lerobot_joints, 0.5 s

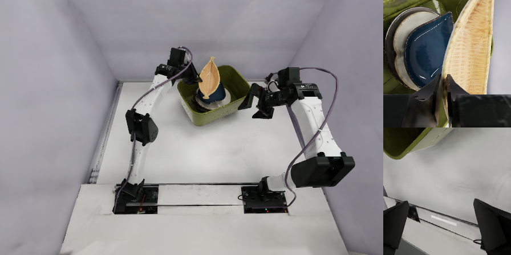R joints 0 85 91 -66 -28 21, 317 -216 257, 43 47 -77, -10 -82 -56, 93. L joints -22 135 143 -44 18 -42, 532 -3 239, 58 -59 -56, -9 -73 68, 7. Camera -107 43 854, 49 0 -87, -1 -100 0
{"right_j1.pos": -0.3, "right_j2.pos": 84.9, "right_j3.pos": 90.6, "right_j4.pos": -65.9, "right_j5.pos": -28.2, "right_j6.pos": 20.7, "right_grip.pos": 99, "left_j1.pos": -22.2, "left_j2.pos": 134.8, "left_j3.pos": 143.3, "left_j4.pos": -44.4, "left_j5.pos": 18.2, "left_j6.pos": -41.6, "left_grip.pos": 8}

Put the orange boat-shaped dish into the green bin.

{"right_j1.pos": -0.3, "right_j2.pos": 84.9, "right_j3.pos": 90.6, "right_j4.pos": -65.9, "right_j5.pos": -28.2, "right_j6.pos": 20.7, "right_grip.pos": 100, "left_j1.pos": -22.9, "left_j2.pos": 146.6, "left_j3.pos": 150.4, "left_j4.pos": -41.4, "left_j5.pos": 22.4, "left_j6.pos": -35.9, "left_grip.pos": 0}
